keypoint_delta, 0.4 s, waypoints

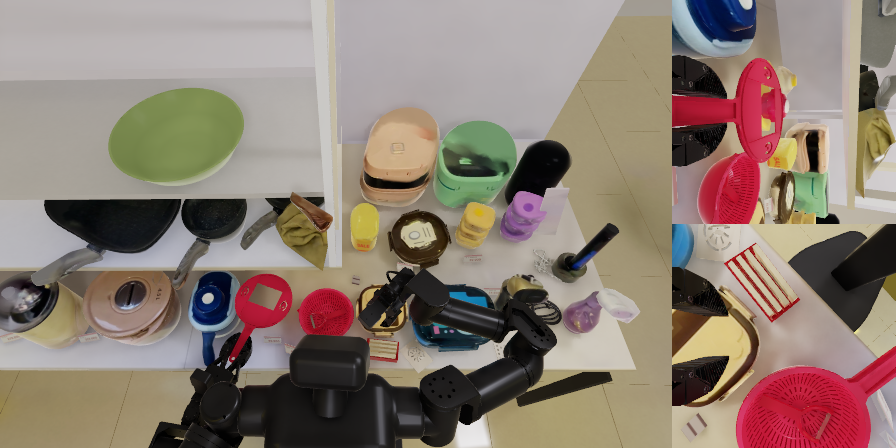R 112 1209 440, -17 99 -1, -70 -11 70, 42. L -299 1163 355, 36 21 91, 93 0 -36, 26. Camera 1321, -2 83 55, 100 2 0

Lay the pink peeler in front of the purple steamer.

R424510520415480480461480500 L500500500476500510524500491
